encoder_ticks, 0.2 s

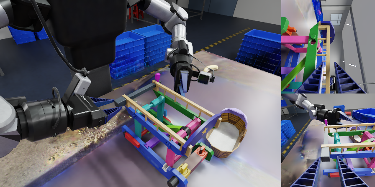R joints -57 -75 69 -82 11 -66 -18, 368 -129 211, -4 97 -25, 100 3 -5, 40. L joints -27 61 -48 -106 61 -16 6, 472 75 210, 72 -69 -2, 2 0 100, 28. Camera 720 -321 550, -61 51 -60, 64 77 0
1395,1196,2827,1117,2177,1299,1841,40,1737,2739,1501,842,2741,1864,2119,28

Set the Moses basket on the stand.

1398,1189,2824,1140,2172,1271,1834,41,1766,2766,1515,810,2747,1866,2125,28
